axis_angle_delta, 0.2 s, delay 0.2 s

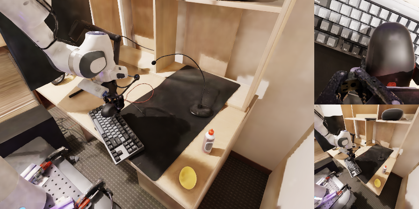R 455 59 84, -2 -1 -100, 0 100 -1, 69. Camera 89 -464 619, 61 45 -65, 58 -81 -1

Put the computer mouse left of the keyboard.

position: 0.1 6.2 0.3; rotation: 0.17 -0.96 -0.23 1.1; gripper: 2.9
